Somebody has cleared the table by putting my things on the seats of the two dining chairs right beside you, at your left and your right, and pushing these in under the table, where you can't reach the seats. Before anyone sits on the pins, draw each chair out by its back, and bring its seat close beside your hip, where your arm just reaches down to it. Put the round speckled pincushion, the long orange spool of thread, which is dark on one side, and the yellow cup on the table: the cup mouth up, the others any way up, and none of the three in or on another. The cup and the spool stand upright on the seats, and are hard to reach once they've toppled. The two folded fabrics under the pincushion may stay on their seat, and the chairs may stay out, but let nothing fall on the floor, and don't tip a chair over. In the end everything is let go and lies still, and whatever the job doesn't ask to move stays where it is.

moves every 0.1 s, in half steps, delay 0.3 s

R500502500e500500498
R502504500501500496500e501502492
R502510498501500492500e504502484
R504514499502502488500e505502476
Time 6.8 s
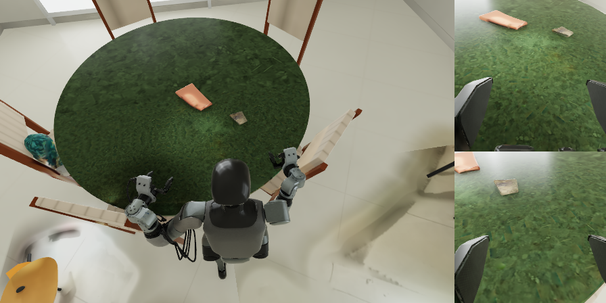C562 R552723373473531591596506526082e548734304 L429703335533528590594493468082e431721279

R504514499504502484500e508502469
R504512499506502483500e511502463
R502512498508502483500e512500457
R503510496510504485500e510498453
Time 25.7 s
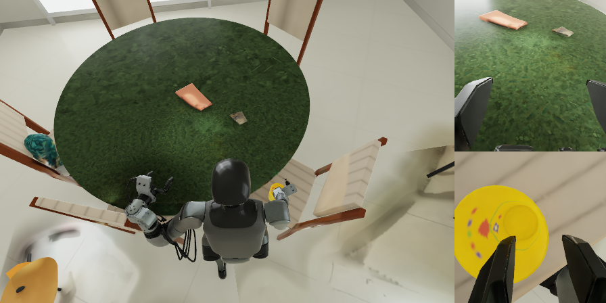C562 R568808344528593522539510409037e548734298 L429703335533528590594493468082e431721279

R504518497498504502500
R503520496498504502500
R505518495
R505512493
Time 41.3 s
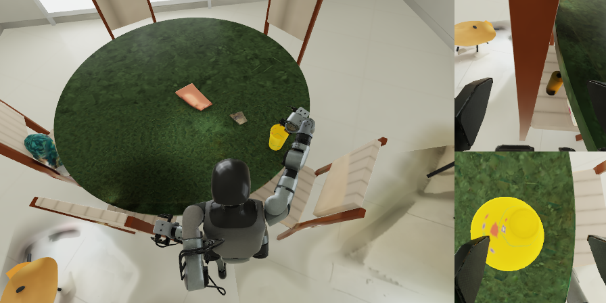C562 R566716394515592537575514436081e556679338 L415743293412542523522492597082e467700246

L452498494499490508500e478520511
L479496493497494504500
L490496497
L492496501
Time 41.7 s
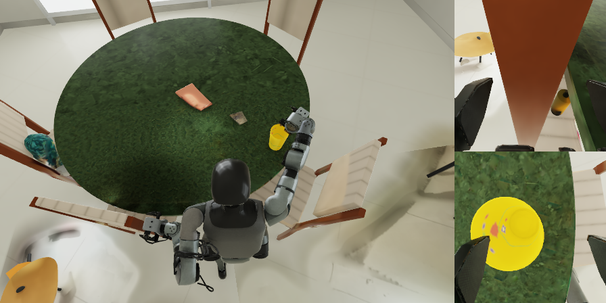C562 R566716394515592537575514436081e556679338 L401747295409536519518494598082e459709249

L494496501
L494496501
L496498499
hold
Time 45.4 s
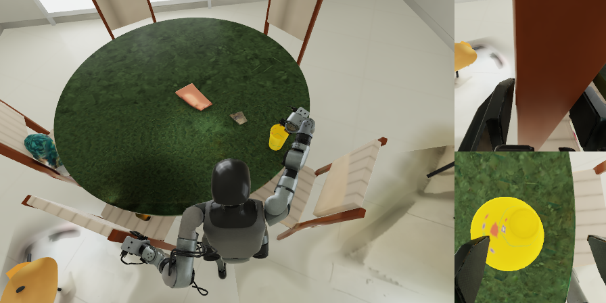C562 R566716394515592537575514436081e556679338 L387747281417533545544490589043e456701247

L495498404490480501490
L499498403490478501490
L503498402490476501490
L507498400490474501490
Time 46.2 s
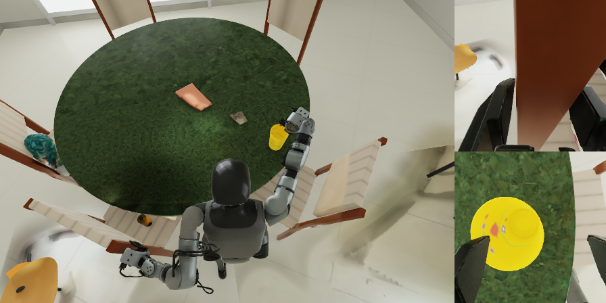C562 R566716394515592537575514436081e556679338 L389747271418532548547490588043e460701246

L511498403490474499490
L513498403490474499490
L517498401488472498490
L519498400488472496490
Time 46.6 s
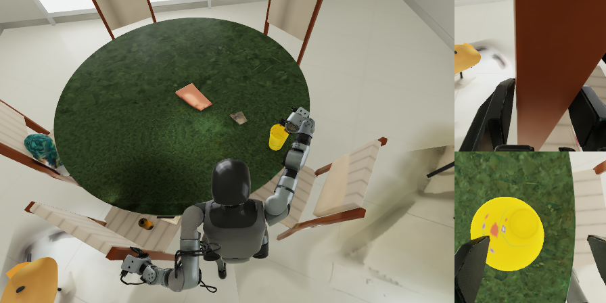C562 R566716394515592537575514436081e556679338 L391746266417531547546490588042e462701246

L521498402488472496490
L523498404490474497490
L525498406490474497490
L525498406490476497490
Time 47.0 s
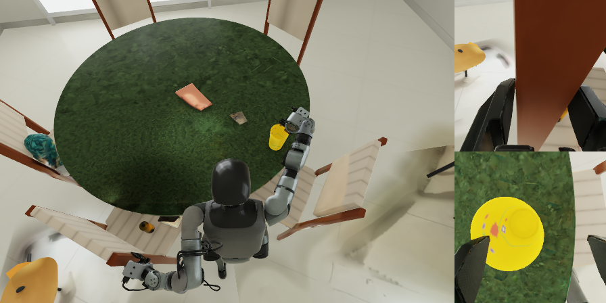C562 R566716394515592537575514436081e556679338 L393747261416531544544490589041e464701246

L524498408490474497490
L526498409490474497490
L528498409490474497490
L531498407490474497490
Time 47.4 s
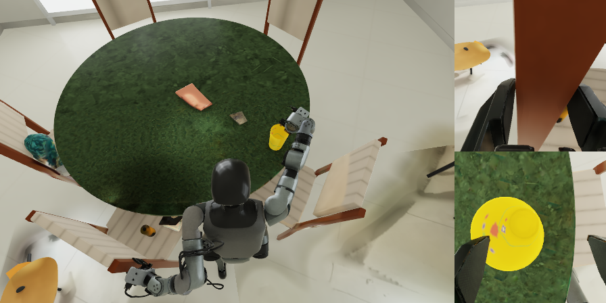C562 R566716394515592537575514436081e556679338 L395747256415531543542490590041e466701246

L533498408490472497490
L532498409491472495490
L532496411493474495490
L534496414493474495490
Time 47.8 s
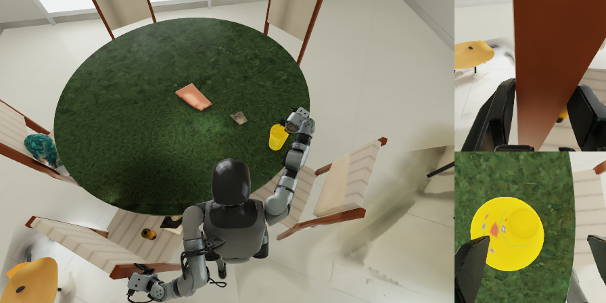C562 R566716394515592537575514436081e556679338 L398747251414531541540491591041e468701246

L534496412492474497490
L536496414492472497490
L535496416492474497490
L537496416493474495490
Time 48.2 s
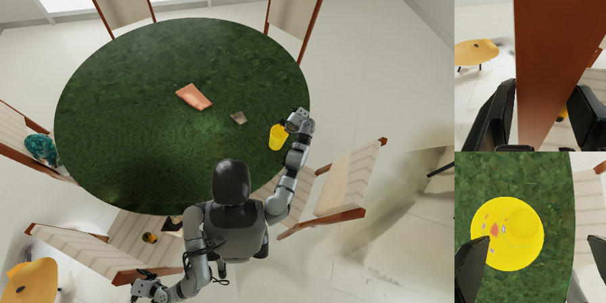C562 R566716394515592537575514436081e556679338 L402747246413531538537491592040e470702246

L540496415493474495490
L541496417493472495490
L541496417492472497490
L541496417492472497490
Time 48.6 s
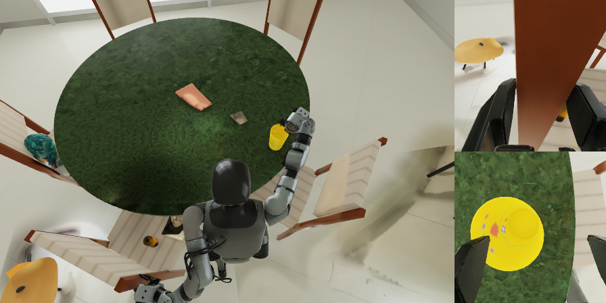C562 R566716394515592537575514436081e556679338 L405747241412531536535491593040e472702247

L541496419492474497490
L543496417493472495490
L545494417493472495490
L547494418493472495490
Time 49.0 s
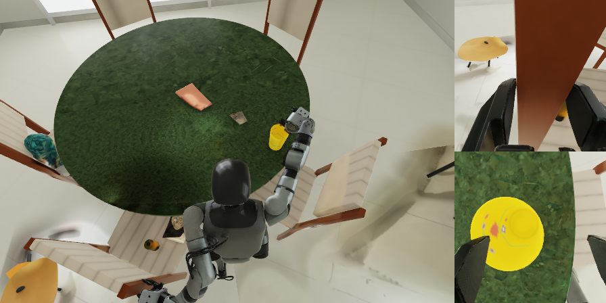C562 R566716394515592537575514436081e556679338 L409747237411531533532491594040e474703247

L547494420493472495490
L547494420492472497490
L549494422492472497490
L551494420493472495490
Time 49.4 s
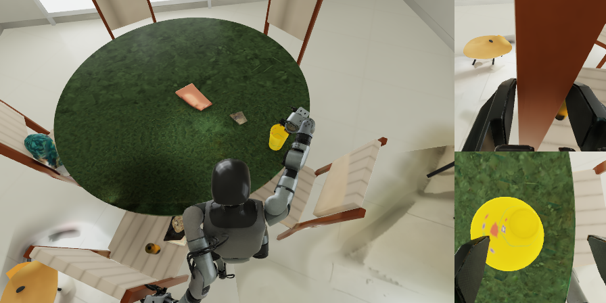C562 R566716394515592537575514436081e556679338 L413747233410532531530491595040e475704248

L551494420493470495490
L553494420493470495490
L555494423493470495490
L557492421493470495490
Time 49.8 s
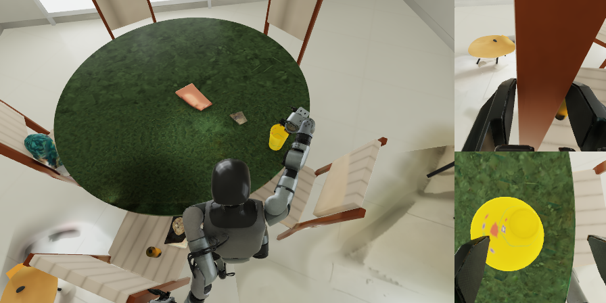C562 R566716394515592537575514436081e556679338 L416747229409531529528491596040e475706248

L557492423493470495490
L557492423493470495490
L552492426493470495490
L549492432493472495490
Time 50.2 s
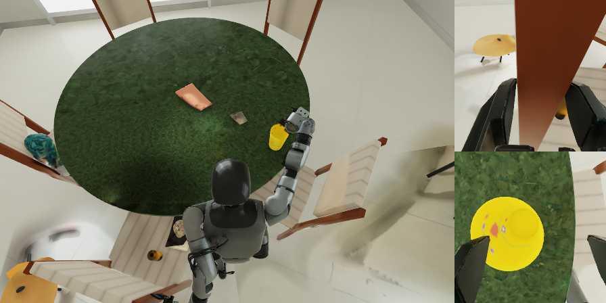C562 R566716394515592537575514436081e556679338 L420747225409531527525491596040e475708249

L547492434493472493490
L542492439493474495490
L538492445493476495490
L533490448493476495490
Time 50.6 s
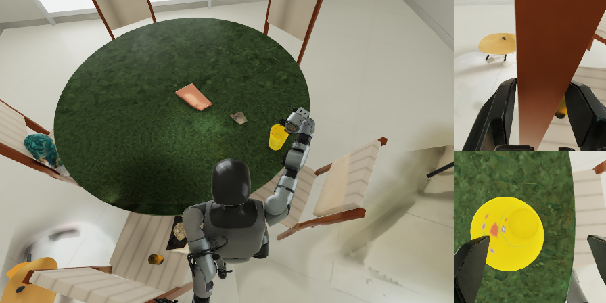C562 R566716394515592537575514436081e556679338 L424748221408531524522492597040e474710250

L533492450493476493490e520494501
L531492452495476495490
L531492452493476495490
L531492452493476495490
